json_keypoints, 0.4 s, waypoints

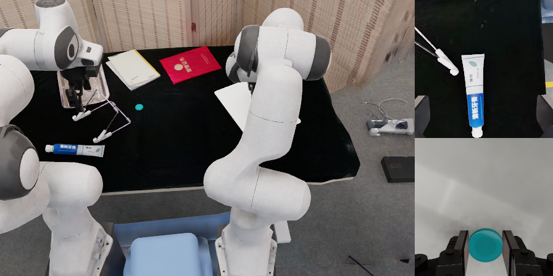R 584 -309 29, 0 0 -100, -88 -48 0, 27. L 325 244 301, -2 -1 -100, -100 2 2, 85. Camera -498 -147 1190, 61 2 -79, 3 -100 0
{"right": {"points": [583.7, -309.6, 148.6, 604.4, -298.1, 28.7, 563.1, -320.8, 28.6]}, "left": {"points": [327.1, 245.1, 421.2, 272.3, 245.5, 302.2, 377.2, 243.5, 300.1]}}

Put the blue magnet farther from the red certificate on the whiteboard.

{"right": {"points": [583.6, -307.5, 145.1, 620.6, -287.3, 25.2, 546.9, -327.7, 25.1]}}
